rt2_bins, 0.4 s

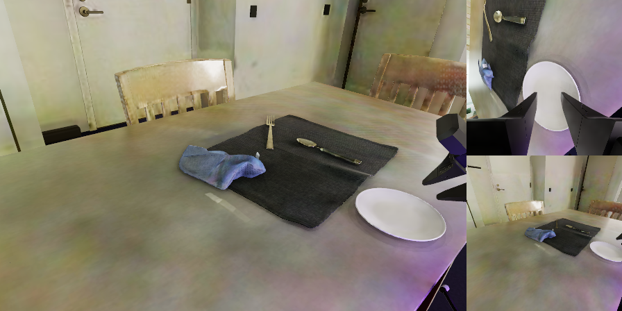R 289 -15 61, 63 11 -77, -68 -40 -62, 31. Camera 194 512 331, 66 -58 -47, -64 -77 3

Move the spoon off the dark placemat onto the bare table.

0 144 123 129 113 131 143 164
